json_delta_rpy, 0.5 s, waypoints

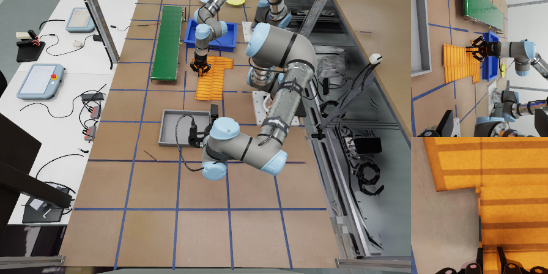R 454 119 24, -1 0 -100, -99 12 1, 18. L 407 640 311, -1 -94 -34, 0 -34 94, 88. Camera 469 1155 1027, -4 -49 -87, -100 1 4

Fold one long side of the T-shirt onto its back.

{"right": {"position": {"x": 0.6, "y": 0.5, "z": 1.9}, "rotation": {"roll": 0.5, "pitch": -0.2, "yaw": -0.1}, "grip": 0.01}, "left": {"position": {"x": 0.1, "y": 0.1, "z": 0.0}, "rotation": {"roll": -0.1, "pitch": -0.1, "yaw": 0.0}}}
